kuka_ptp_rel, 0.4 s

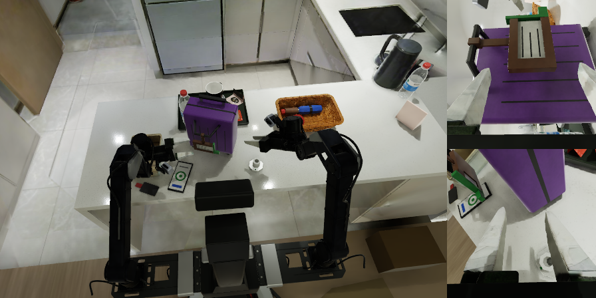R joints 10 118 -54 -30 38 -2, 442 -140 164, 51 73 -46, 64 -68 -36, 40. L joints -6 148 -66 -79 -79 95, 449 124 139, 10 -100 0, -1 0 -100, 95. Camera -155 9 1018, 55 -3 -83, -9 -100 -2

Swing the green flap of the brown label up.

R: PTP_REL {A1 8.06, A2 5.93, A3 -0.12, A4 -8.06, A5 10.17, A6 -2.55}
R: GRIP(40.3)
L: GRIP(95.1)
